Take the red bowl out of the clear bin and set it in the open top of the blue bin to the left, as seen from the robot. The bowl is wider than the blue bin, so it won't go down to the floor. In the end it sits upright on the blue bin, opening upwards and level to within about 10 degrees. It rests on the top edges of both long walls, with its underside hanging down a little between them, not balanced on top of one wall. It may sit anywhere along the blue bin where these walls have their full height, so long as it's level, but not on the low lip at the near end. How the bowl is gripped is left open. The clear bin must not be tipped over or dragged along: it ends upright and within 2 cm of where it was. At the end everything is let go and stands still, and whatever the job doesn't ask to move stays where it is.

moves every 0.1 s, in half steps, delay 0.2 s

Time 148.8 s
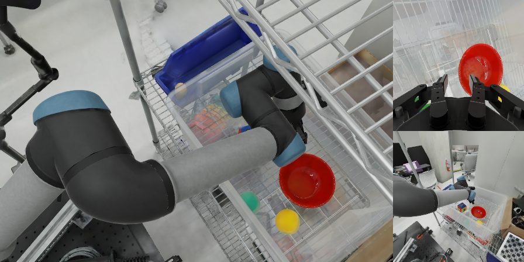C568 R571743338531589466520459411040

R499506498
R499504498
hold
hold
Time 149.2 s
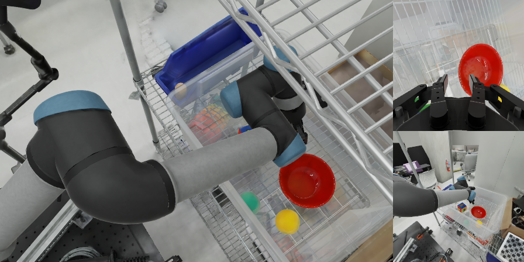C568 R571743338530589466520459411040

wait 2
R501518491
R502534482
R509558471
R514570468500498500500
R517570471
R517558477
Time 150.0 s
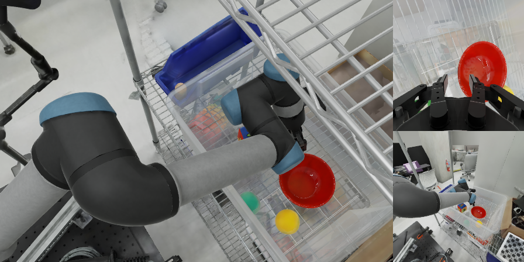C568 R572750335530589466520459411040

R514540485500500500494
R511530488500500500494
R504516494500500500461
R501506497500500500466
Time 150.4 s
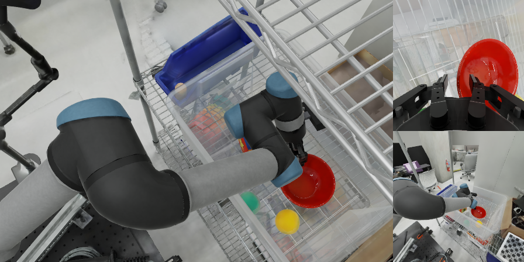C568 R575760331530589466521459411036

R501498502500500500468
R501498502500500500482
R501498502500500500494
R500498500500500500494
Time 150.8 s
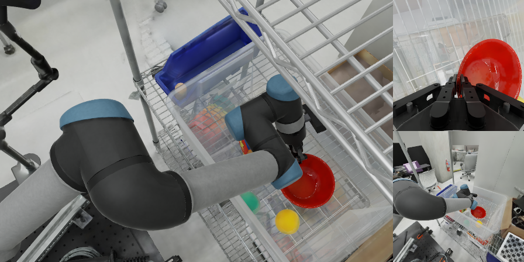C568 R575761330530589466521459411005

R500498500500500500494
hold
R495482504
R490466508
R477430514
R469404521
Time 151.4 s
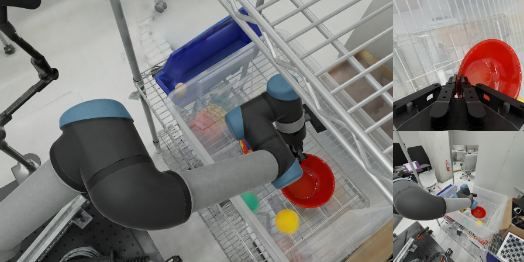C568 R575760331530589466521459411005

R459374529499486498494
R455362535499474498494
R445358543500454500494
R441360548500446500494
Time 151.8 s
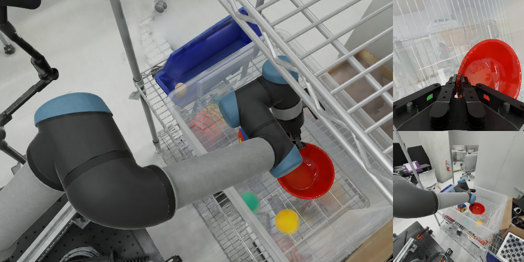C568 R569744334531589467525459412005

R435368557500434500494
R433372562500430500494
R429386569500426500494
R426396573500428500494
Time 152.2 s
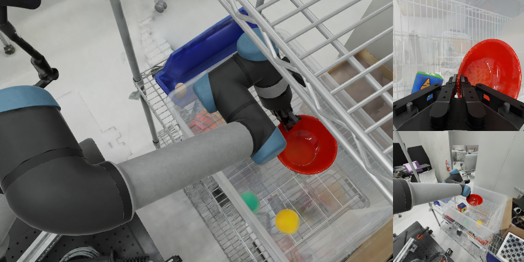C568 R560723342539589477549459423005

R423410578500428500494
R421418578501428502494
R419430583501426502494
R417436589502426499494
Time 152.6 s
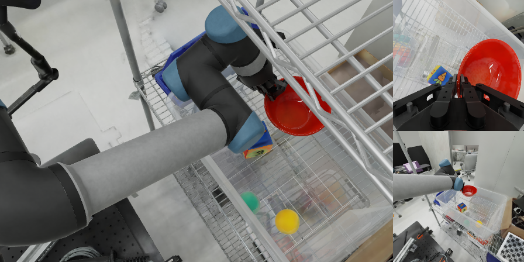C568 R546703356544590499581460457005

R411446597502426499494
R408452600500426500494
R402462606500428500494
R401468611500430500494
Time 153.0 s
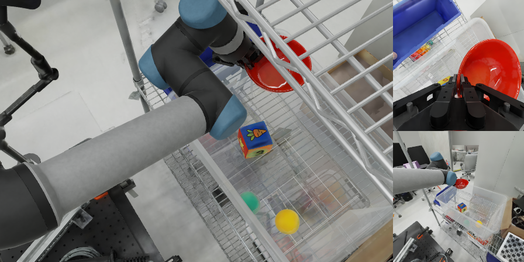C568 R533695370540590517592461493005

R401476611502438499494
R407484609500444500494
R418492592500460500494
R431496581500470500494
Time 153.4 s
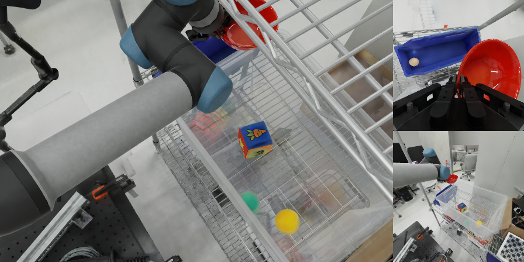C568 R513689392527590533585462536005

R452498557500486500494
R465498544500492500494
R482498521
R491498510
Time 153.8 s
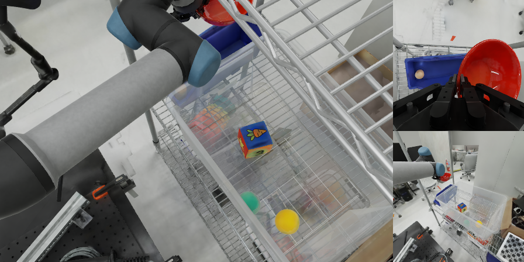C568 R502689405521591537578462550005

hold
hold
R502518499
R503538497
R506572494
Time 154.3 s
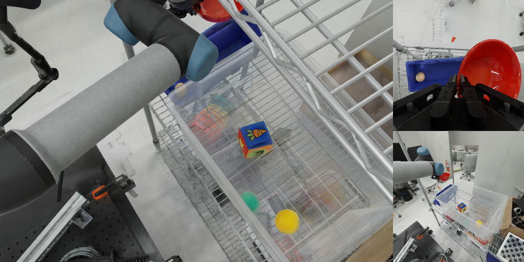C568 R500689407520591537578462550005

R507592491
R507608491502502499494
R506610494
R503610497
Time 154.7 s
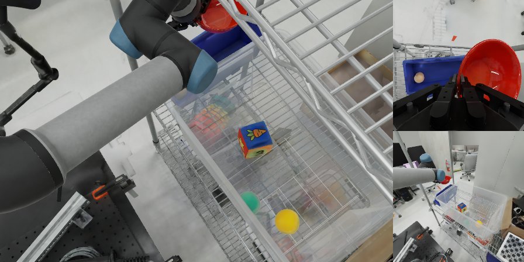C568 R501701406521590537577461550005

R501608497
R501592497
R501578497
R502554499
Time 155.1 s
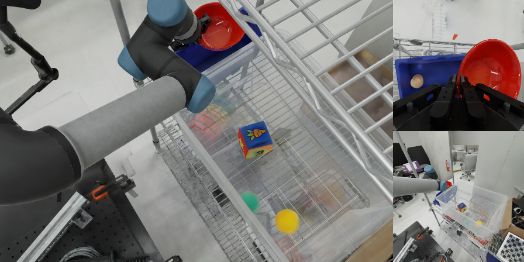C568 R501720406521590538578461549005

R499542498
R499528498
R499524498
R501514497
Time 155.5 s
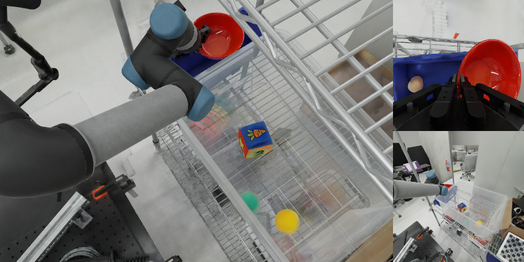C568 R501730406521590538578461549005

R499508498
R499504498
hold
hold
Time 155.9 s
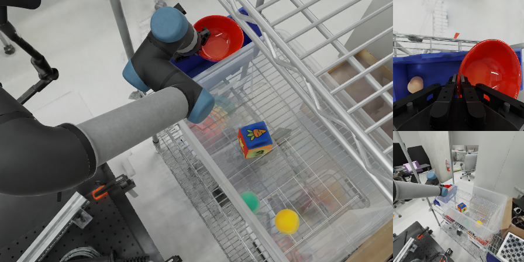C568 R501732406521590538578461549005

hold
R500502500500500500529
R500502500500500500529
R500500500500500500529
R499500498500500500518
R498492494500500500507
